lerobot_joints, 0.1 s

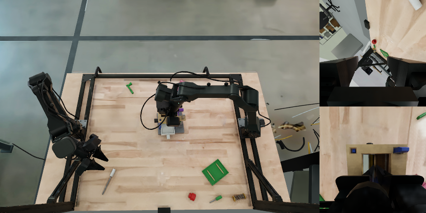R joints -12 116 96 -56 -4 -14, 77 -22 116, -2 26 -97, 100 6 0, 4. L joints -60 39 19 -11 -28 -64, -182 265 163, -43 -79 -44, 74 -3 -67, 51. Camera -302 28 1027, 42 -1 -91, 0 -100 1
{"right_j1.pos": -11.6, "right_j2.pos": 116.1, "right_j3.pos": 96.1, "right_j4.pos": -55.8, "right_j5.pos": -4.3, "right_j6.pos": -14.4, "right_grip.pos": 5, "left_j1.pos": -59.6, "left_j2.pos": 38.7, "left_j3.pos": 19.0, "left_j4.pos": -10.9, "left_j5.pos": -28.0, "left_j6.pos": -63.9, "left_grip.pos": 64}

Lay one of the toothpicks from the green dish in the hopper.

{"right_j1.pos": -11.5, "right_j2.pos": 116.2, "right_j3.pos": 95.3, "right_j4.pos": -54.8, "right_j5.pos": -4.0, "right_j6.pos": -14.2, "right_grip.pos": 0, "left_j1.pos": -59.6, "left_j2.pos": 38.7, "left_j3.pos": 19.0, "left_j4.pos": -10.9, "left_j5.pos": -28.0, "left_j6.pos": -63.9, "left_grip.pos": 65}
